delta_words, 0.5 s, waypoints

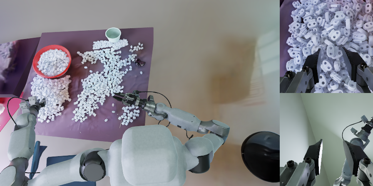R -154 1091 319, -93 -30 21, -35 88 -32, 35. L -684 1276 345, -16 77 61, 97 1 24, 32. Camera 1345, -1 96 29, 100 1 0

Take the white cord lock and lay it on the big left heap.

R right 0 tipaway 0 open 1 L right 3 up 48 near 19 tipaway 1 open 1
